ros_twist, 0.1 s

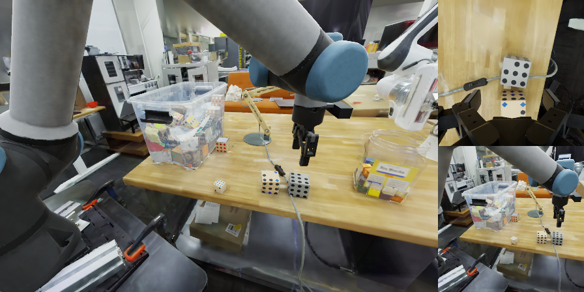R 547 -364 141, 1 0 -100, -91 -42 -1, 85. Camera 69 -416 420, 71 52 -48, 56 -82 -6

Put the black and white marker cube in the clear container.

twist: {linear: {x: -0.004, y: -0.031, z: -0.099}, angular: {x: 0.00, y: -0.03, z: -0.32}}
gripper: {position: 0.085}
